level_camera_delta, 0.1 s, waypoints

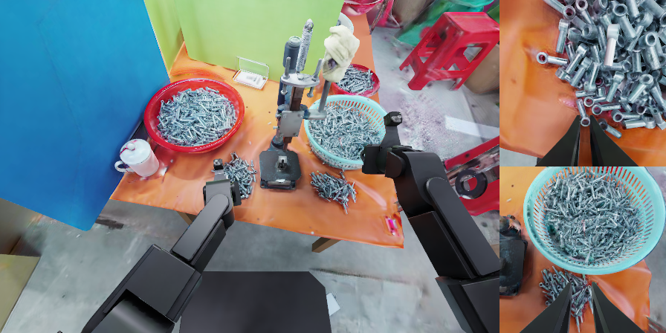R 313 495 319, 0 76 65, 100 0 0, 20. L -80 661 259, -5 96 26, 99 1 16, 9. Base. Camera 674, 0 87 50, 100 0 0

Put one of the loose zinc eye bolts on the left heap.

R500500501500500500501 L500498502501501502491 B500500500
